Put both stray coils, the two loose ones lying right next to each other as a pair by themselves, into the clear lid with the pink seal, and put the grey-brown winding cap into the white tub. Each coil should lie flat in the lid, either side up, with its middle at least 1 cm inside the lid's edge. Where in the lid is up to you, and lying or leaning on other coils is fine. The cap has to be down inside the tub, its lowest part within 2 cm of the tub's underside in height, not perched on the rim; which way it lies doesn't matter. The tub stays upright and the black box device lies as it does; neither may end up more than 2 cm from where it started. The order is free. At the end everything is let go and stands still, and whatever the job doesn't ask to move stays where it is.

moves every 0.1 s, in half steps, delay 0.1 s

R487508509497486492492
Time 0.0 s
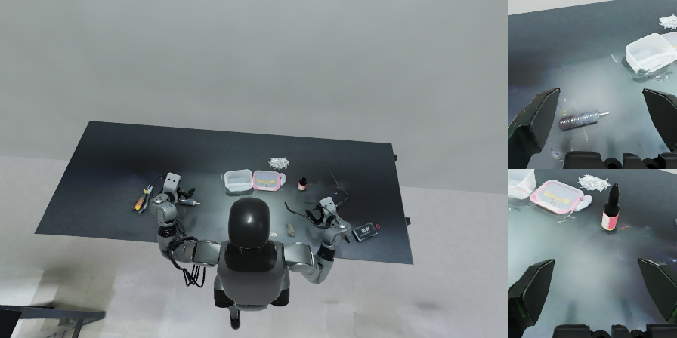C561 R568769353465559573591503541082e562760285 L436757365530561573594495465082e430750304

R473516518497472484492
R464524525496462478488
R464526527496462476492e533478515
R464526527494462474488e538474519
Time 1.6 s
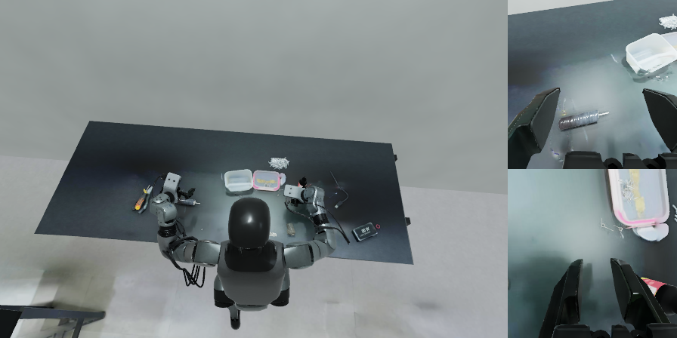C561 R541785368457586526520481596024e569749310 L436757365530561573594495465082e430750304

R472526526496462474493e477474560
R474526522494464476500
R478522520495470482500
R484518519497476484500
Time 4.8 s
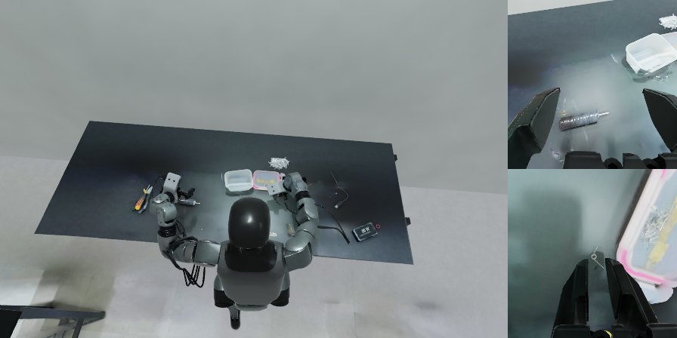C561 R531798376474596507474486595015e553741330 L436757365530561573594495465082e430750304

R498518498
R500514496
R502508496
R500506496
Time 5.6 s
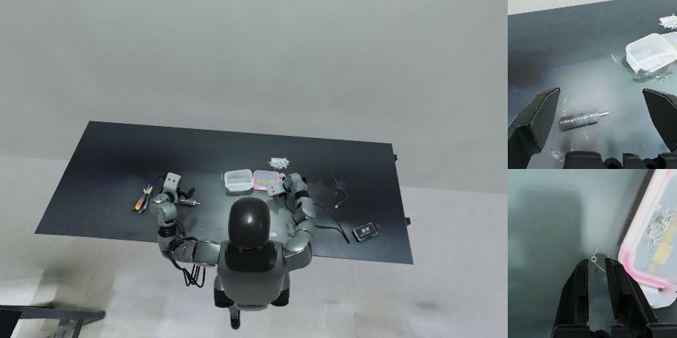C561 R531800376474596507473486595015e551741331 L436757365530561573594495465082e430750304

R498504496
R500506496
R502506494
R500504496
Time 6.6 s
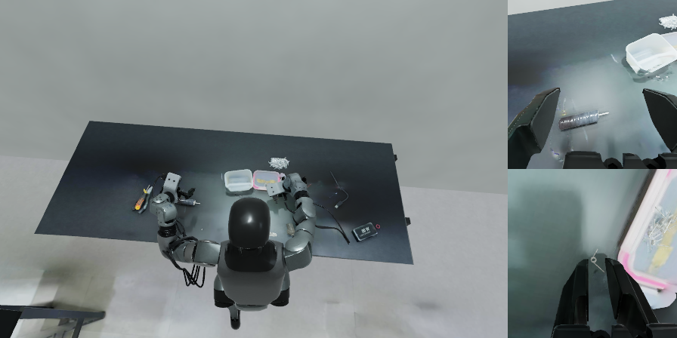C561 R531800376475596507472486595015e551741331 L436757365530561573594495465082e430750304

R499506492498494500485
R500504496498498500494
R500506494498500500494
R500506494498500500494
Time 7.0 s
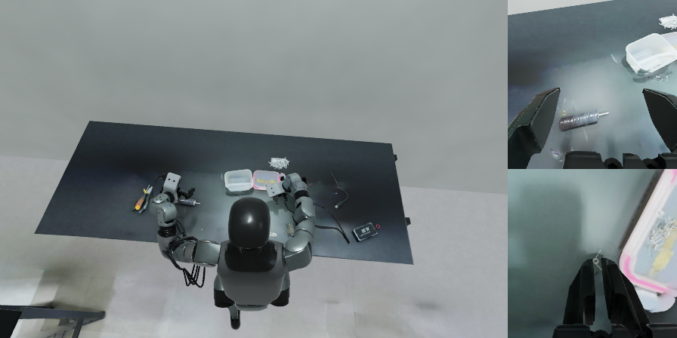C561 R530800376474596506469486594007e550740331 L436757365530561573594495465082e430750304

R500494496
R502484494
R502466496
R500452500
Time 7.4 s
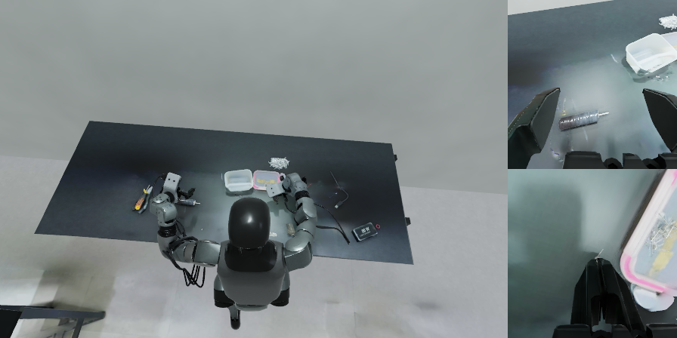C561 R531799375476597505468487594000e552741331 L436757365530561573594495465082e430750304

R495456506
R492474505
R500500500500500500500
R500500500
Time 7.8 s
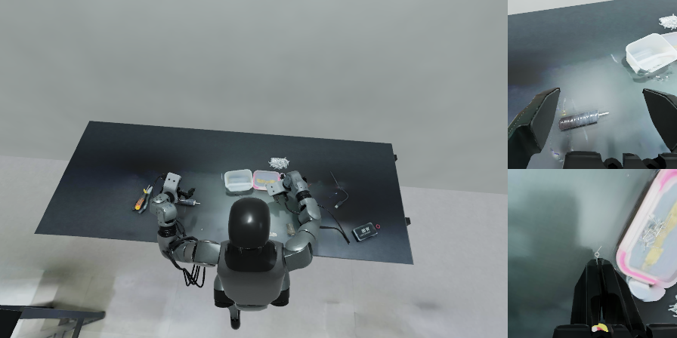C561 R531794374476597504467488594000e555740330 L436757365530561573594495465082e430750304

hold
R498494502
R500494504
R502494504
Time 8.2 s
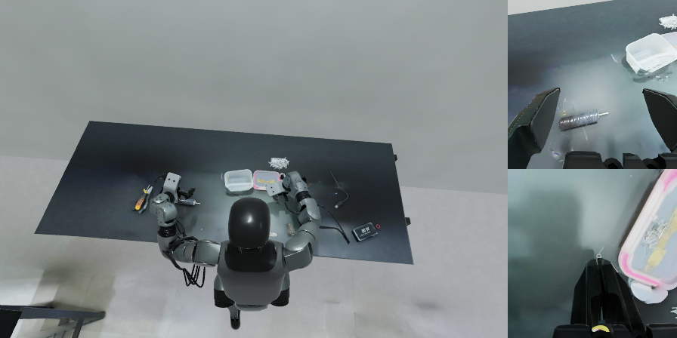C561 R530795374476597504467488594000e555741329 L436757365530561573594495465082e430750304

R502496504
R502496504
R502496504
R502496504
R500496504
R500496502
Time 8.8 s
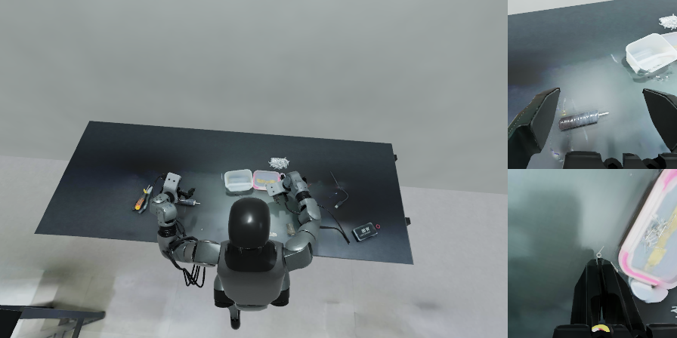C561 R531795374476597504468488594000e555741329 L436757365530561573594495465082e430750304

R498496502
R498496502
hold
hold
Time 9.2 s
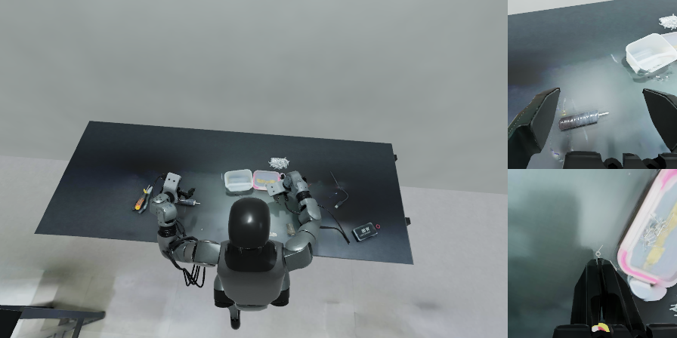C561 R531795374476597504468488594000e555741329 L436757365530561573594495465082e430750304

R498500500498514506514
R498500502497528512508
R496500502493538519507
R498500502493542519500
R498500502493544519507
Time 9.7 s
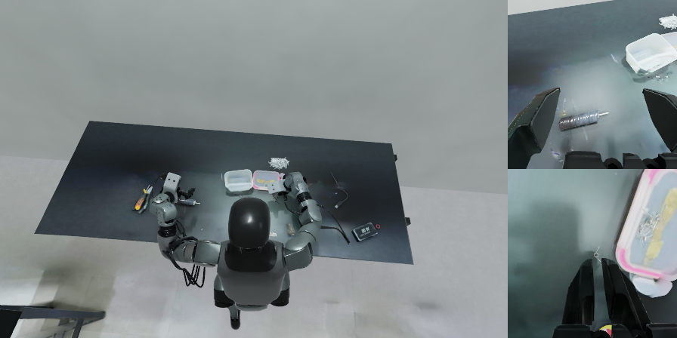C561 R530794375471595507483488598009e556742328 L436757365530561573594495465082e430750304

R496500500495542518506
R498498502495542518509
R498498502495542516506
R500498504493544517500
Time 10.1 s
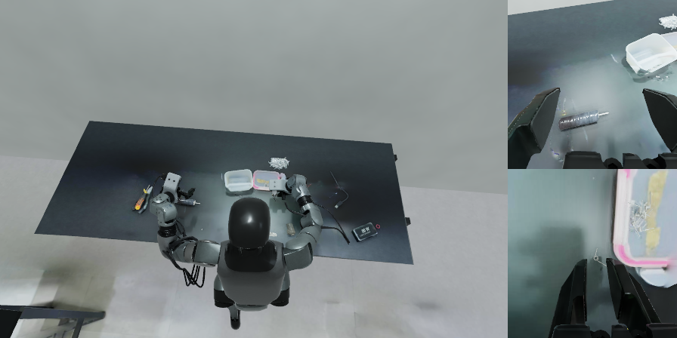C561 R530794376463592512509491599019e558744326 L436757365530561573594495465082e430750304

R500500502493544519500
R496502502493542519500
R496500500495542518500
R496500500495542518500
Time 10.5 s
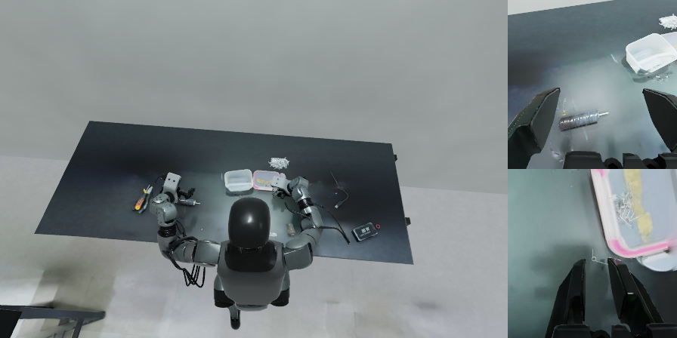C561 R530793378458589519535496594020e558747323 L436757365530561573594495465082e430750304

R498500500493542519500
R496500500495526512500
R498502500498512506500
R500504498
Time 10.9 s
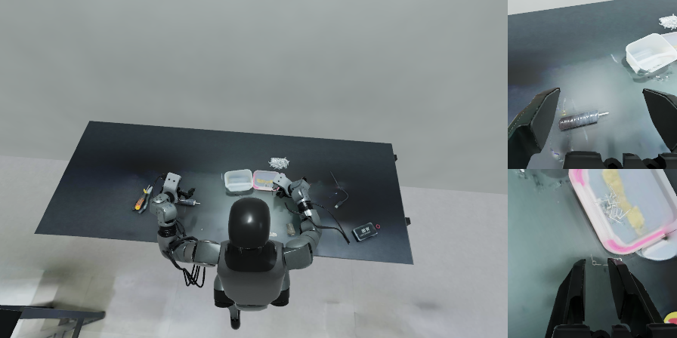C561 R530793379455586526553503584020e558749321 L436757365530561573594495465082e430750304

R498504496
R498504494
R498504494
R498504496
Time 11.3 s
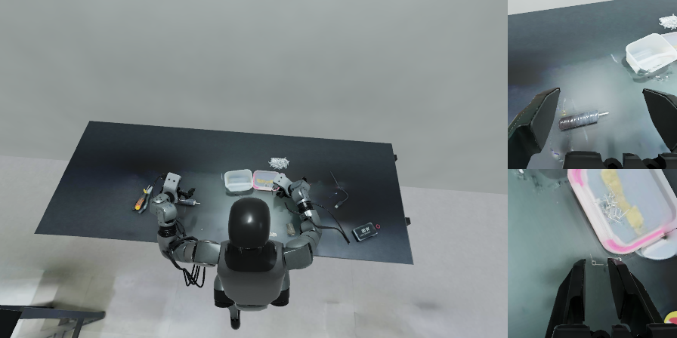C561 R530793379455585526554503584020e558749321 L436757365530561573594495465082e430750304

hold
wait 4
R498508500
R498516500
R498520500
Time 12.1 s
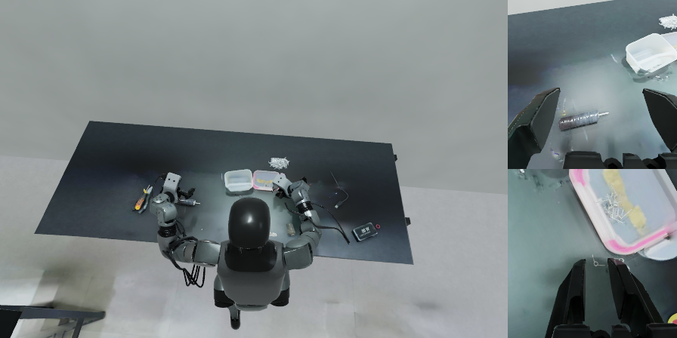C561 R530794379455585526554503584020e558750321 L436757365530561573594495465082e430750304

R500520500
R500514500
R502516498
R502516498
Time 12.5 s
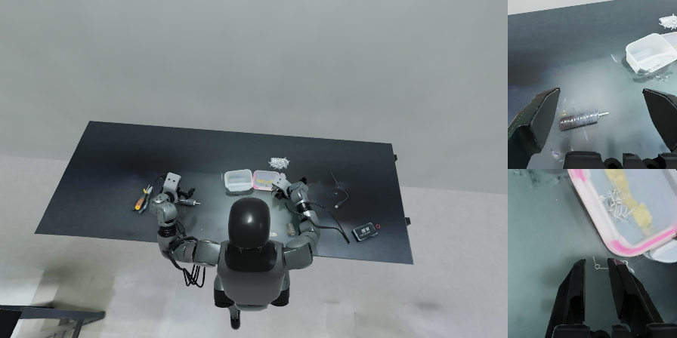C561 R529796379454585526554503584020e557750321 L436757365530561573594495465082e430750304

R502518500
R502512500
R504508500
hold
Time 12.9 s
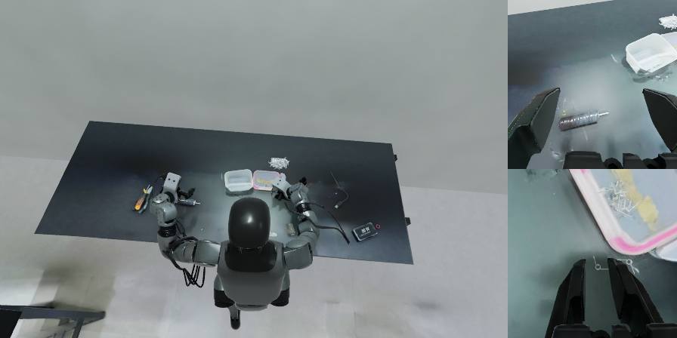C561 R530799378454585526554503584020e556751321 L436757365530561573594495465082e430750304

hold
hold
hold
R500504500
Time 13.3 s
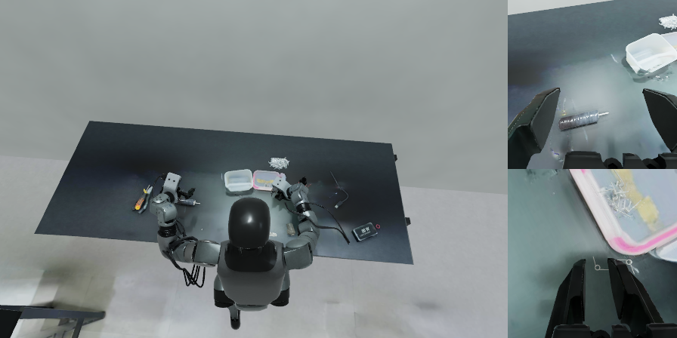C561 R530799378454585526554503584020e556751321 L436757365530561573594495465082e430750304

R500510498
R500510498
R500508496
R509508489
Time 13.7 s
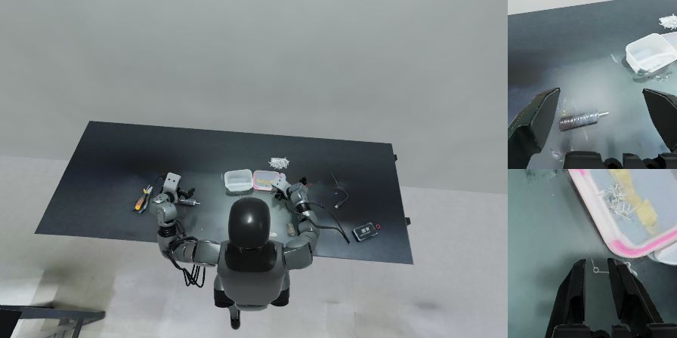C561 R529799379454585527553502585020e556751321 L436757365530561573594495465082e430750304

R515508485
R519508482
R517508487496504498500
R517508487494504498500
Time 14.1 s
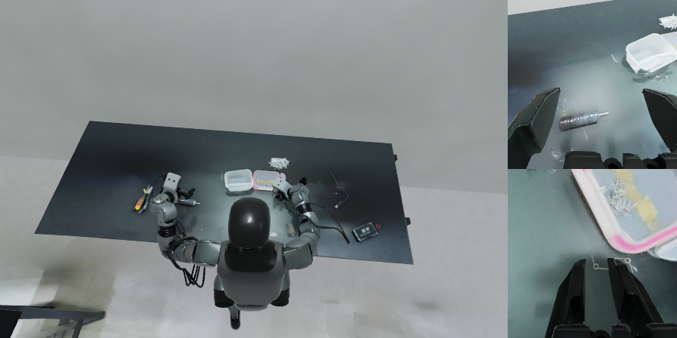C561 R530799378454584528553501585020e557751320 L436757365530561573594495465082e430750304

R519508484494504498500
R523508482
R521508482
R515508487
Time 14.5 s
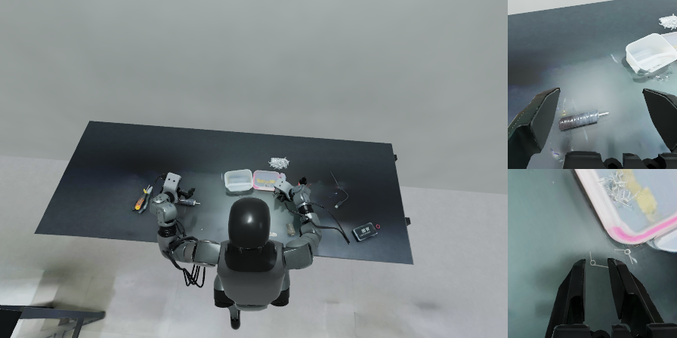C561 R532799377455585527553501585020e558751319 L436757365530561573594495465082e430750304

R511508489
R509508491
R509508491
R509508491
R509508491
R507508491
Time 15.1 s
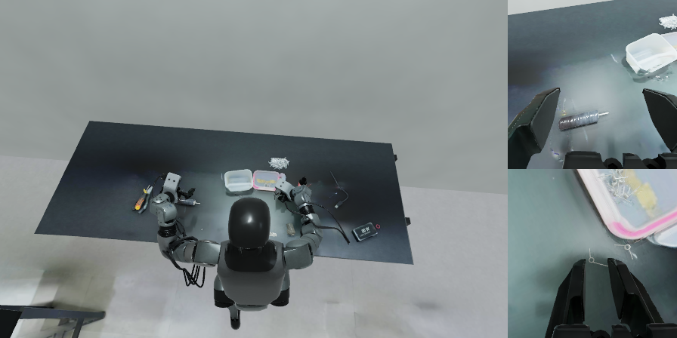C561 R533799376455585527553502584020e559751318 L436757365530561573594495465082e430750304

R507508493
R505506494
R505506494
R504496496
R500484498
R498484500502486498500
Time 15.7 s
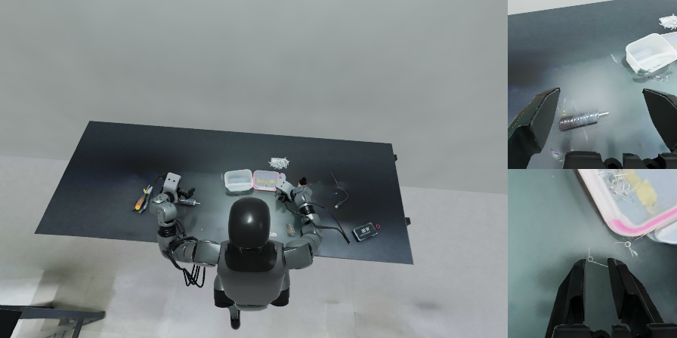C561 R534799376455585526555503584020e559751318 L436757365530561573594495465082e430750304

R492486503510470495500
R491486507514458495500
R491486507516456495500
R493486507516456495500
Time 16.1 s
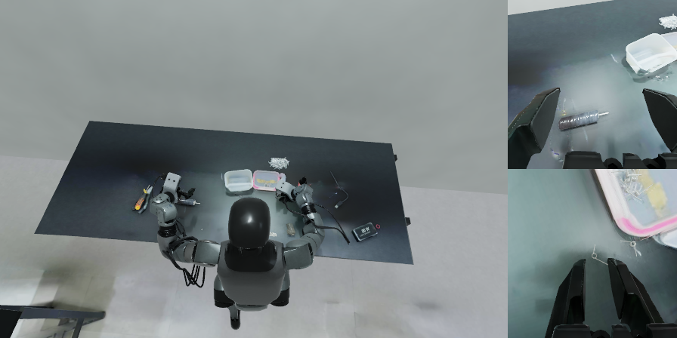C561 R534798374454586521542500591020e560750319 L436757365530561573594495465082e430750304

R490488505516456495500
R491488507513456493500
R490488505513456493500
R494488504514458495500
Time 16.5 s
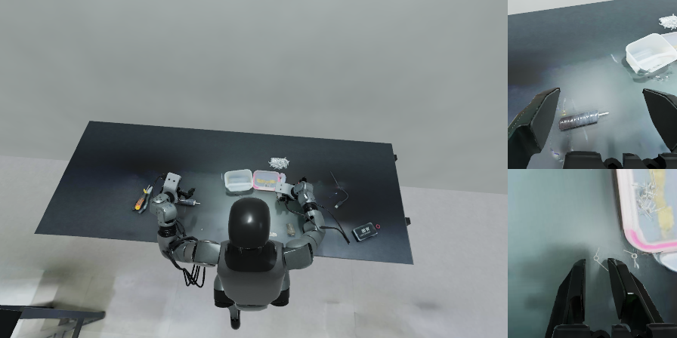C561 R533797373452587515518493598020e560748321 L436757365530561573594495465082e430750304

R494488502514458495500
R494490504510470497500
R494492504508484499500
R495492506504494500500
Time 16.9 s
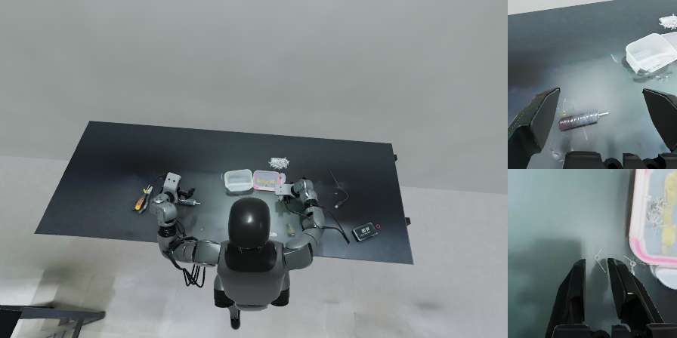C561 R533797372453588510499489599020e560746324 L436757365530561573594495465082e430750304

R491490507504496502500
R493490507
R493490509
R493490509
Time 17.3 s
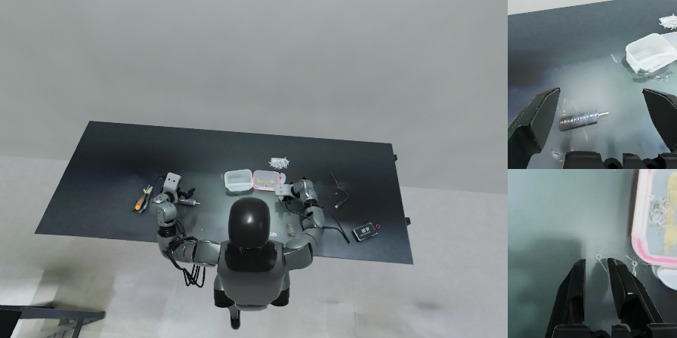C561 R533797372453588509498488599020e559745324 L436757365530561573594495465082e430750304

R495494506
R496498502
hold
hold
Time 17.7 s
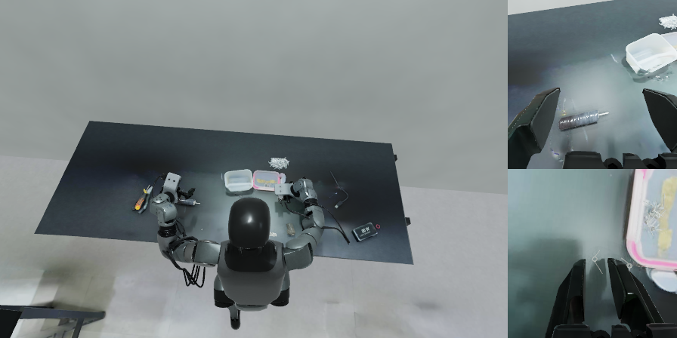C561 R532796373452587510497487599020e559745324 L436757365530561573594495465082e430750304

R496504500500508506500
R496510500501516510500
R498510500501514510500
R498510500500508506500
R500512500
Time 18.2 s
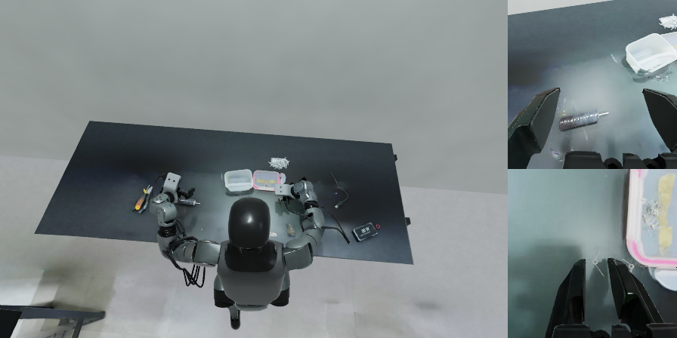C561 R532797373449585513503486599020e559746323 L436757365530561573594495465082e430750304

R502516498
R502512498
R502506498
R504506498
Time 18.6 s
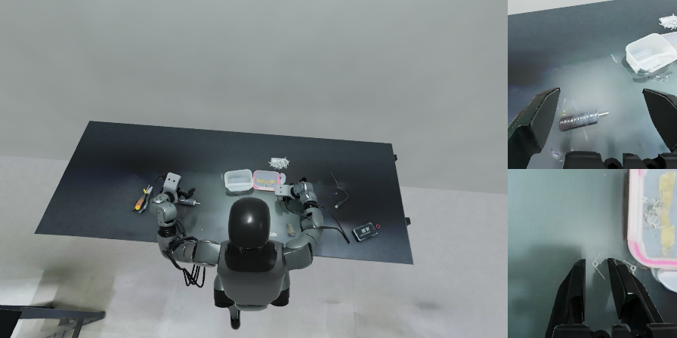C561 R531799373448584514505486599020e559747323 L436757365530561573594495465082e430750304

R504506496
R504506496
R504506496
R504506496
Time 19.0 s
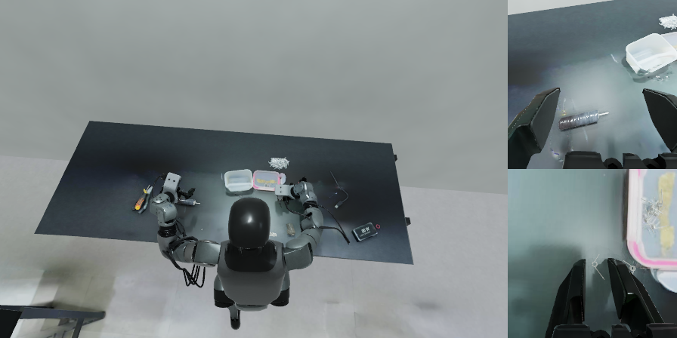C561 R531799374448584514505486599020e558747323 L436757365530561573594495465082e430750304

R502504496
R502504496
R502504498
R502504498
R504504498
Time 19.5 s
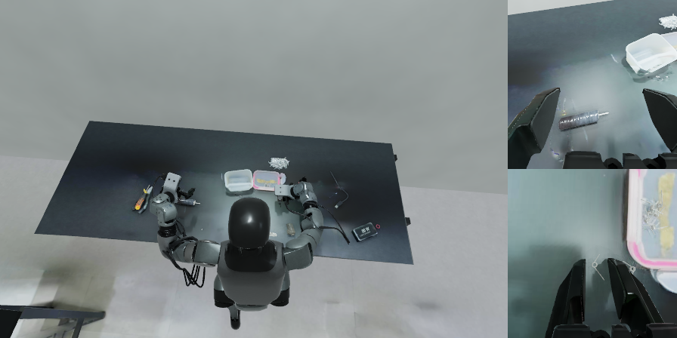C561 R531799374448584514504486599020e559747323 L436757365530561573594495465082e430750304

R506504496
R508506495
R508504495498502498479
R508506495498502498479
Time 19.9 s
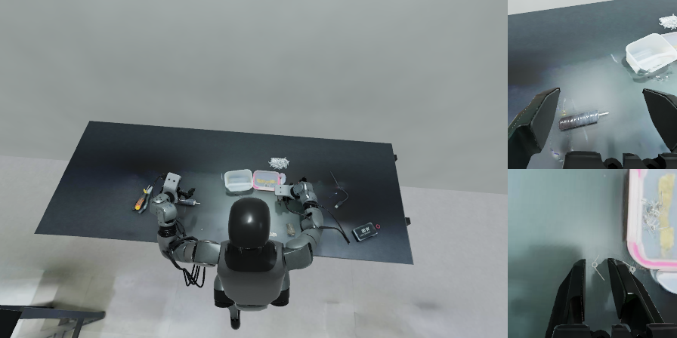C561 R531799373448584514504486599014e559747323 L436757365530561573594495465082e430750304

R508504497500502498491
R506504500498502500495
R506504498498502500495
R506504498498502498495
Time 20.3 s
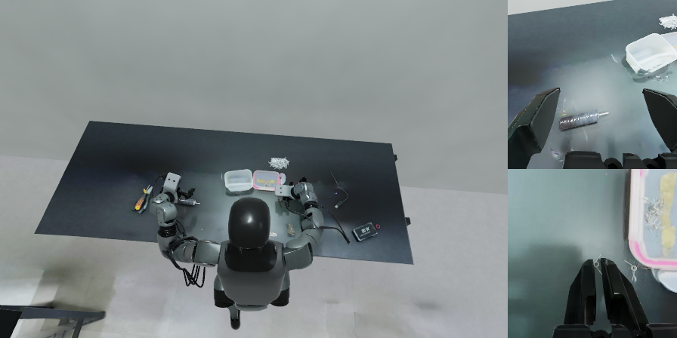C561 R532799373448584514504485599006e559747323 L436757365530561573594495465082e430750304

R504502498
R504502498
R504504498
R504504498
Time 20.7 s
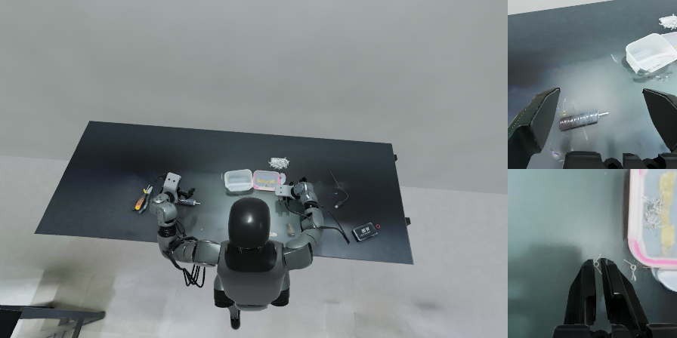C561 R532799373448584515504485599006e559747323 L436757365530561573594495465082e430750304

R504504498
R504502498
R504502498
R504502498
R504498498
R504494498
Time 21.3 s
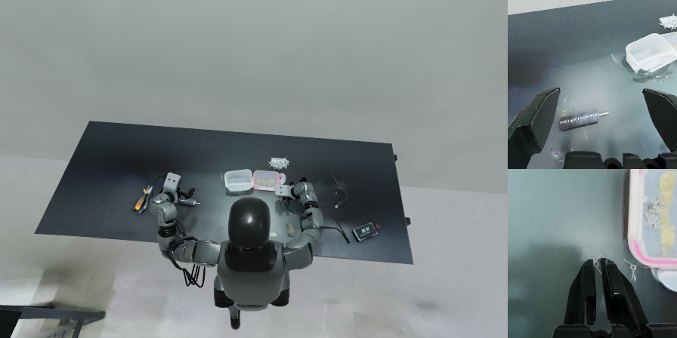C561 R532799373448584515504485599006e559747323 L436757365530561573594495465082e430750304

R504490498
R502486500
R500488502
R495488506
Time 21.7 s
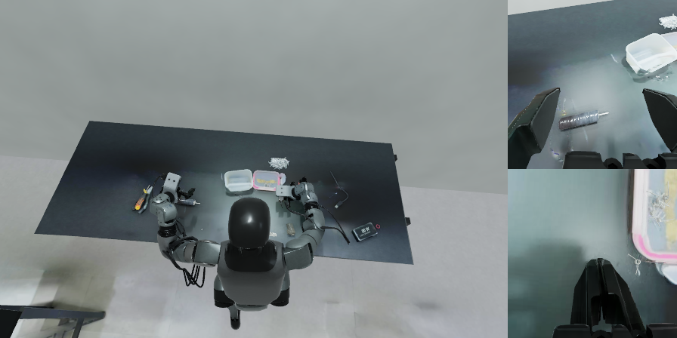C561 R533799372450586513505488599000e560747322 L436757365530561573594495465082e430750304

R495488506
R495488506
R495488506
R495490506
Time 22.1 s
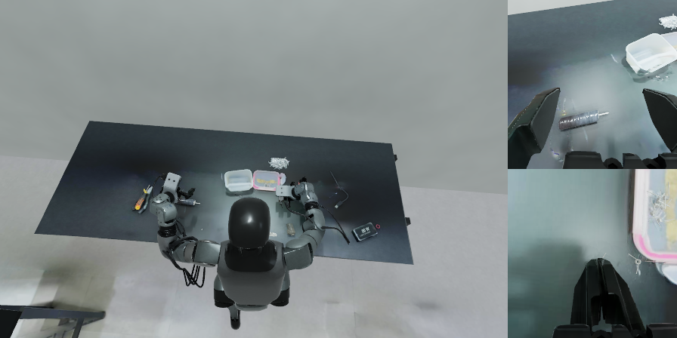C561 R533799372450586513504488599000e560747322 L436757365530561573594495465082e430750304

R495490506
R496492504
R498496504
hold
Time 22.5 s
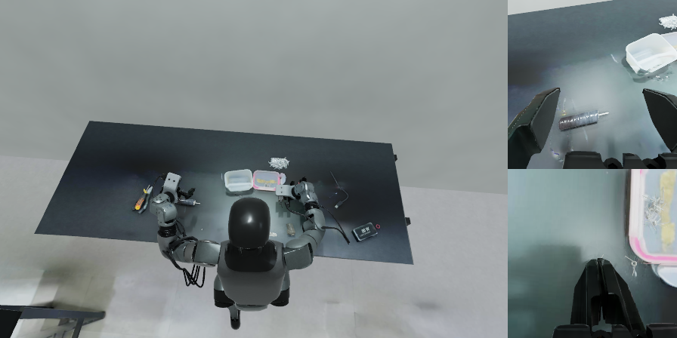C561 R532797373449585514504487599000e560747322 L436757365530561573594495465082e430750304

hold
hold
hold
R500498502495498492520
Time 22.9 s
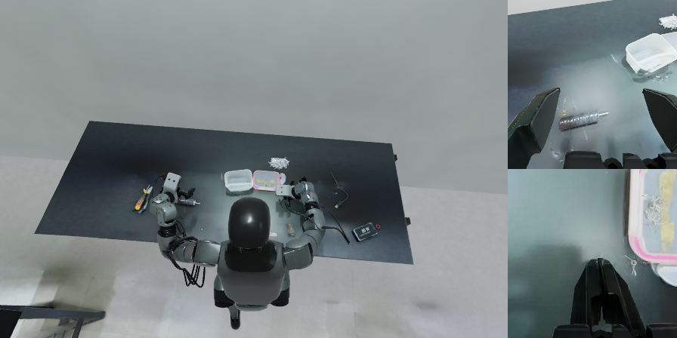C561 R533797373449585514505487599000e560747322 L436757365530561573594495465082e430750304

R502500502489496485520
R506504500484496477514
R510510495482496473500
R511516493486498481500
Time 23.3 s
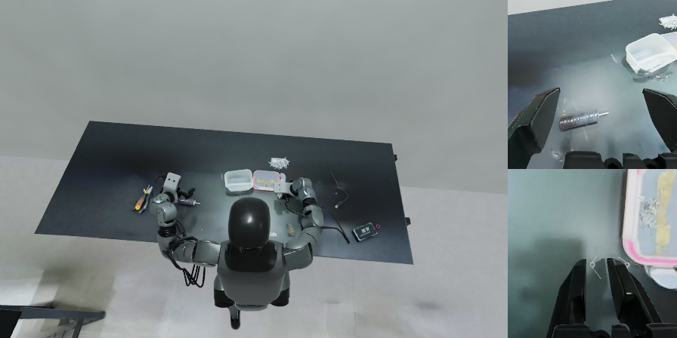C561 R532796374455589509502491600019e558745325 L436757365530561573594495465082e430750304

R509520493491500489500
R507524493496500494500
R502518496
R502510498
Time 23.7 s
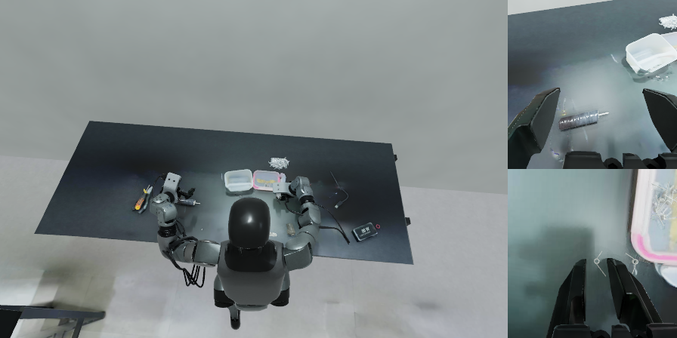C561 R533799373460592504501496600019e556744327 L436757365530561573594495465082e430750304

R502506498
R502506498
R502506498
R502506496
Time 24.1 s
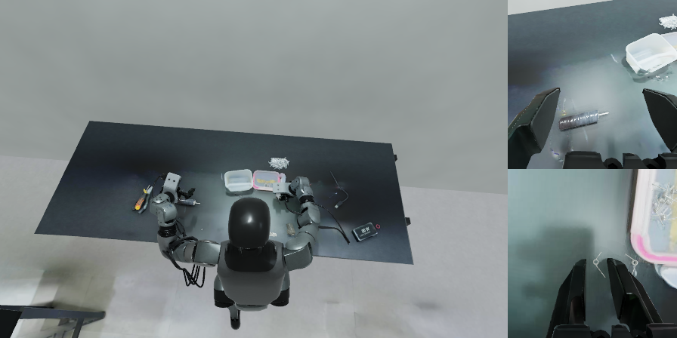C561 R533799374460592505501495600019e555744328 L436757365530561573594495465082e430750304

R502506496
R502506496
R504506496
R504504496
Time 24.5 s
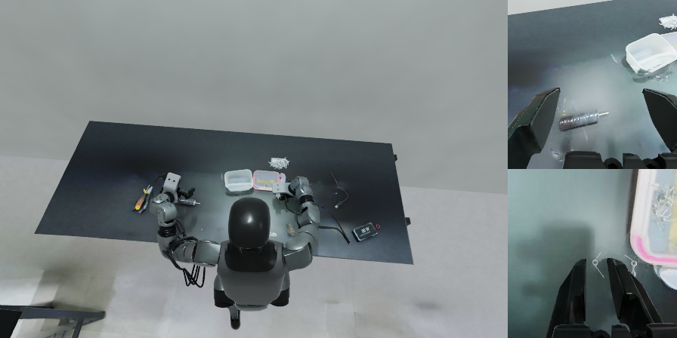C561 R533799374461592505500495600019e555744328 L436757365530561573594495465082e430750304

R504504496498500500486
R502504496498500500486
R504506498500502500494
R504506498
